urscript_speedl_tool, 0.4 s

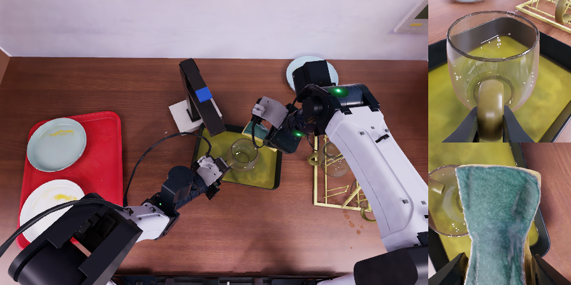R 149 551 231, -28 95 15, 50 1 87, 45. L 32 643 172, 75 36 55, 59 -1 -80, 17. Camera 707, 0 93 36, 100 0 0

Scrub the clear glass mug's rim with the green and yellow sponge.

speedl(in_tool([-0.009, 0.001, 0.026, 0.00, 0.00, 0.00]), a=5) # right
rq_move(255) # right
speedl(in_tool([-0.002, 0.000, -0.001, 0.00, 0.00, 0.00]), a=5) # left
rq_move(255) # left
